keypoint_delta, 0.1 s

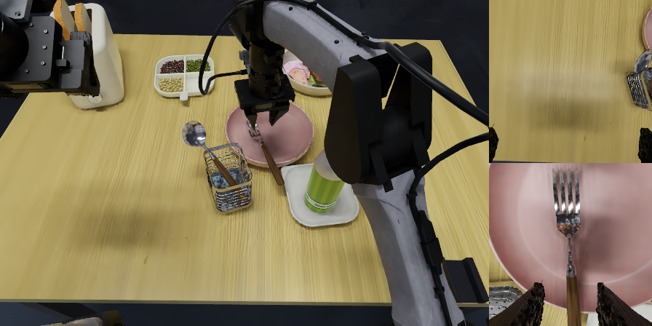R 37 484 451, 0 100 1, 98 0 20, 37. L -229 260 299, 0 90 44, 100 -1 2, 94. Camera 572, 0 81 58, 100 0 0

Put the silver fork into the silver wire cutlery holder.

R500500497497501495506500497 L500500500
